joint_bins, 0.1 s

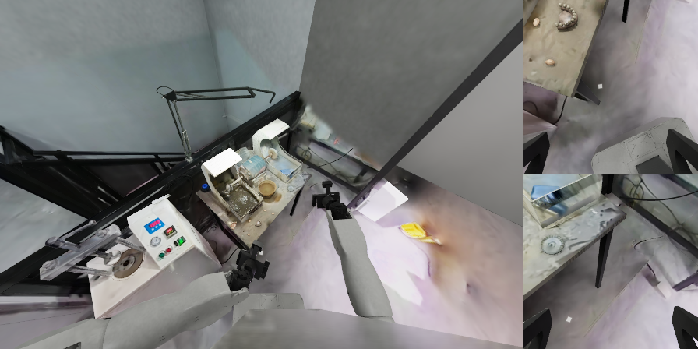R joints 5 -8 1 97 0 -41 0, 599 -278 213, 78 -6 -63, 2 -99 13, 89. L joints 5 50 -68 -117 60 22 -46, 306 81 149, 53 -23 -81, -40 -92 0, 89. Torso joints -100. Base. Camera 159 59 943, 63 -1 -78, 0 -100 1

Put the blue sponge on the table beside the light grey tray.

128 128 128 128 128 128 128 252 128 128 128 128 128 128 128 253 128 131 126 129
